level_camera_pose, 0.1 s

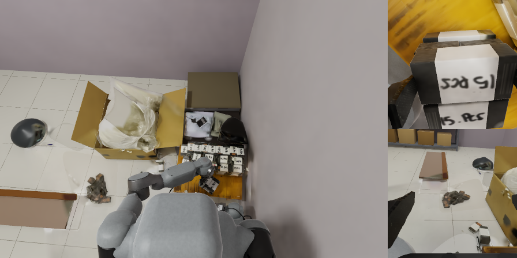R -80 1254 116, -97 19 18, 17 -8 98, 99. L 75 1396 273, 13 99 -10, 59 0 81, 87. Camera 1469, -1 90 43, 100 1 0
R480814279403519518517492598099 L519849318513599490559500581087

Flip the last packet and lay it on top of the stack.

R480814279403518518517492598100 L519849318514598490560500580100
